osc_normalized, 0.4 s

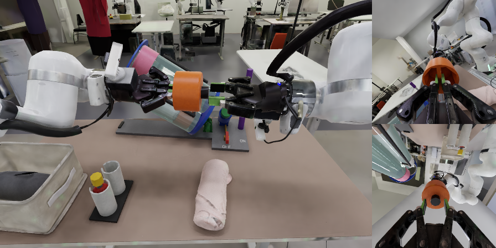R 371 -102 338, 15 99 0, -98 15 -15, 55. L 382 -18 342, -14 -99 -1, -87 13 -48, 11. Camera -94 -39 568, 82 1 -57, 0 -100 -2

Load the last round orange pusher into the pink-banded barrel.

[0.087, -0.170, -0.017, -0.092, 0.014, -0.031, 0.21, 0.107, 0.230, 0.062, 0.066, 0.062, 0.013, 0.99]
